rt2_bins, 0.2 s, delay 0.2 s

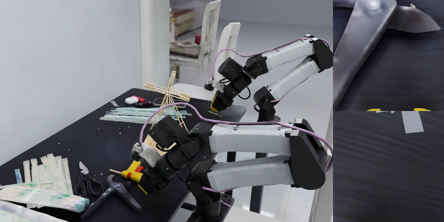R 205 -250 68, 66 1 -75, 25 -95 20, 18. L 183 319 44, 65 3 -76, 7 -100 1, 17. Camera -256 1015 625, 43 -81 -40, -88 -47 0

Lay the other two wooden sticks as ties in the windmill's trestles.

0 123 121 128 136 129 108 205 130 150 132 129 130 149 193
